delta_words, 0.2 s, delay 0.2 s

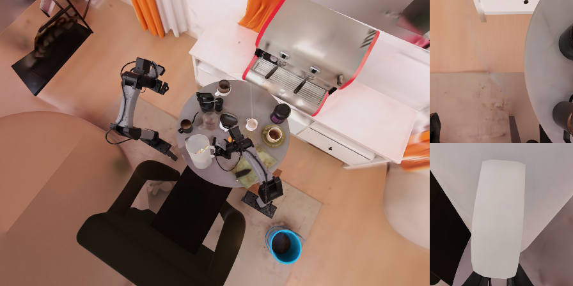R 7 1075 218, -76 64 -14, 9 31 95, 15. L -311 951 589, 24 87 42, 87 0 -49, 98. Camera 1263, 0 97 25, 100 0 0

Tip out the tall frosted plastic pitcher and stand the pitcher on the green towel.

R left 11 up 9 near 37 tipnear 18 cw 14 tipright 2 close 15 L right 0
